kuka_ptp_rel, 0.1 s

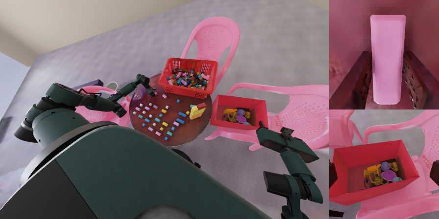R joints 110 -88 56 111 -25 -61 -149, 586 -300 284, 85 8 -53, 10 -100 0, 86. L joints -116 -70 103 -72 -26 70 25, 578 536 21, 12 -9 -99, -49 -87 1, 22. Base. Head 33 69. Camera 251 35 825, 26 34 -90, 53 -83 -16

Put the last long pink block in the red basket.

L: PTP_REL {A1 0.04, A2 -0.01, A3 0.00, A4 -0.59, A5 0.02, A6 0.43, A7 -0.07}
L: GRIP(12.7)
